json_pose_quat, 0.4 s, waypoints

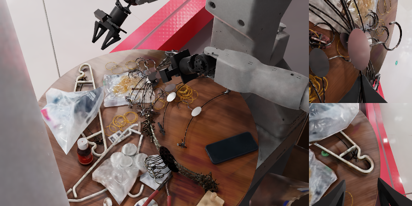R 405 -343 105, 82 -1 -57, 0 -100 0, 44. L 303 -83 87, 4 -69 -72, -22 -71 67, 2. Camera 1175 678 1459, -43 -41 -81, -70 72 0
{"right": {"position": [0.405, -0.343, 0.105], "rotation": [0.003, 0.886, -0.001, 0.463], "gripper": 0.044}, "left": {"position": [0.303, -0.083, 0.087], "rotation": [0.367, 0.923, -0.096, 0.060], "gripper": 0.002}}

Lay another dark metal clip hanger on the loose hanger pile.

{"right": {"position": [0.406, -0.343, 0.106], "rotation": [0.005, 0.886, 0.001, 0.464]}, "left": {"position": [0.304, -0.083, 0.083], "rotation": [0.364, 0.924, -0.096, 0.062], "gripper": 0.000}}
